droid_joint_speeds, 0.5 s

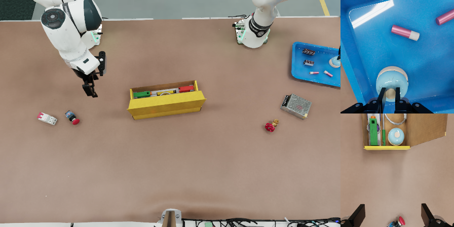R joints -9 -14 33 -136 7 133 -77, 458 -315 251, 14 3 -99, 98 13 14, 90. L joints 20 20 43 -138 -10 153 95, 174 997 58, -15 7 -99, -43 -91 0, 19. Camera 875 20 1044, -35 -1 -94, 0 100 -1

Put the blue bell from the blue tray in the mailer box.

[0.01, 0.00, -0.01, 0.00, 0.01, -0.01, 0.00, 0.00, -0.20, -0.22, 0.23, -0.01, 0.20, -0.18, -0.14, 1.00]
